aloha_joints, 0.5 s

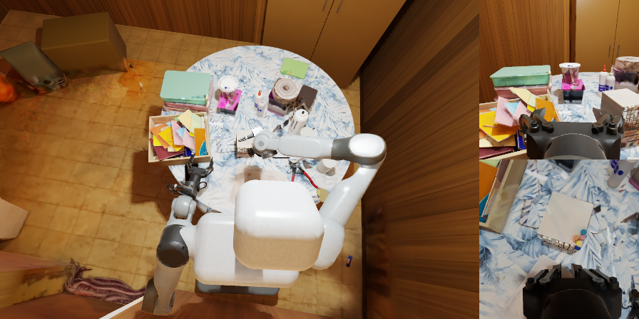R joints 43 59 -89 109 152 -27 52, 452 -37 179, 24 11 -97, 42 -91 0, 21. L joints 98 -73 -35 -130 -12 17 2, 415 211 203, 95 -16 -25, -17 -99 0, 89. Camera -13 34 1338, 34 0 -94, 4 -100 2
[1.719, -1.279, -0.604, -2.263, -0.208, 0.290, 0.040, 1.00, 0.756, 1.027, -1.559, 1.898, 2.655, -0.472, 0.910, 0.23]

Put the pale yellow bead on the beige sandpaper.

[1.719, -1.279, -0.604, -2.263, -0.208, 0.290, 0.040, 1.00, 0.740, 1.039, -1.561, 1.790, 2.619, -0.543, 0.856, 0.21]
